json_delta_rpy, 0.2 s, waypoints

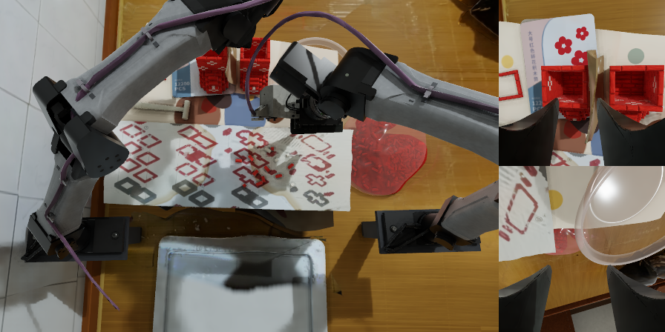R 256 -159 116, 29 -2 -96, 96 0 29, 56. L 409 51 169, 69 11 -71, -5 -98 -20, 38. Camera 15 12 724, 19 0 -98, -2 -100 0

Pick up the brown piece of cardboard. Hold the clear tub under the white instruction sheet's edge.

{"right": {"position": {"x": -0.1, "y": -0.2, "z": 0.0}}, "left": {"position": {"x": 0.0, "y": -0.1, "z": -0.1}, "rotation": {"roll": -0.1, "pitch": 0.0, "yaw": 0.0}}}
